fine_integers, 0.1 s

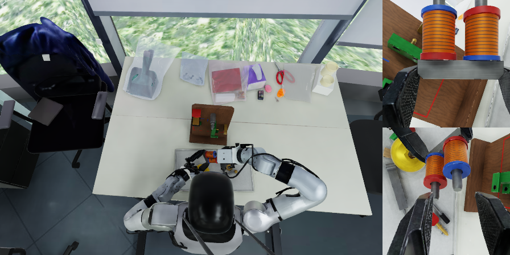R 236 -58 189, 24 51 -83, 95 7 32, 37. L 244 8 127, 69 -72 -7, -46 -36 -81, 64. Camera -33 51 1038, 41 2 -91, 4 -100 -1
23620,-5778,18869,-18620,-21780,-8533,3703,24421,842,12679,-14323,17163,-20691,6401

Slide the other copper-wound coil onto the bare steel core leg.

23752,-6086,19350,-18679,-21932,-8715,3664,24421,842,12679,-14311,17147,-20709,4960
